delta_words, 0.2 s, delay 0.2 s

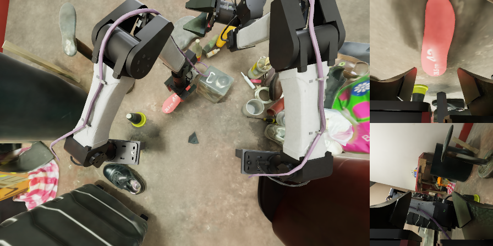R -2 369 394, -98 -16 13, -13 97 18, 87. L -70 680 238, 0 100 -1, 73 -1 -69, 86. Camera 741, -4 99 11, 100 4 0

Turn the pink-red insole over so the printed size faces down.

R right 1 up 2 tipaway 0 open 1 L right 3 down 30 away 2 tipaway 1 cw 2 open 1
